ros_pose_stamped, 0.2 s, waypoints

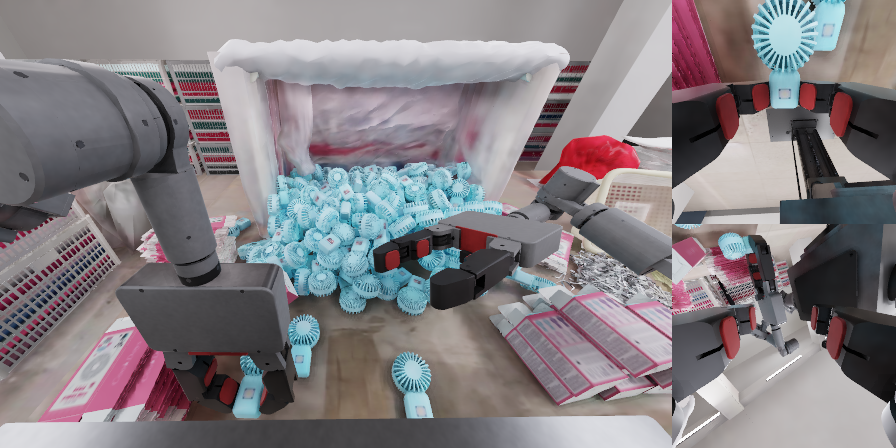R 377 -117 284, -48 88 4, -82 -47 34, 106. L 279 149 72, -11 -1 -99, -7 -100 2, 23. Base. Head 0 35. Camera 129 -2 556, 82 -1 -58, -1 -100 0
right_pose: {position: {x: 0.3769, y: -0.1167, z: 0.2840}, orientation: {x: -0.529, y: 0.450, z: 0.673, w: 0.254}}
right_gripper: {position: 0.1058}
left_pose: {position: {x: 0.2787, y: 0.1488, z: 0.0721}, orientation: {x: 0.998, y: -0.037, z: -0.057, w: 0.008}}
left_gripper: {position: 0.0232}
base: {forward: 0.0000, left: 0.0000, turn_left: 0.000}
head: {pan: 0.000, tilt: 0.611}

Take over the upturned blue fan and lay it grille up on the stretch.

right_pose: {position: {x: 0.3770, y: -0.1167, z: 0.2841}, orientation: {x: -0.529, y: 0.450, z: 0.673, w: 0.254}}
right_gripper: {position: 0.1060}
left_pose: {position: {x: 0.2770, y: 0.1526, z: 0.0697}, orientation: {x: 0.998, y: -0.035, z: -0.059, w: 0.000}}
left_gripper: {position: 0.0141}
head: {pan: 0.000, tilt: 0.609}
